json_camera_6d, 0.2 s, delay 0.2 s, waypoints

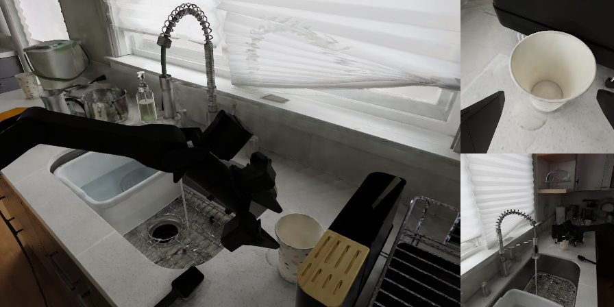R 82 132 552, 76 62 21, -19 52 -83, 86. Camera 513, -2 -85 -52
{"arm": {"position": [0.082, 0.132, 0.552], "rotation": [0.624, -0.590, -0.513, -0.195, 0.518, -0.833], "gripper": 0.086}}

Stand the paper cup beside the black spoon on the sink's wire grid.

{"arm": {"position": [0.116, 0.162, 0.559], "rotation": [0.624, -0.592, -0.510, -0.190, 0.517, -0.834], "gripper": 0.086}}
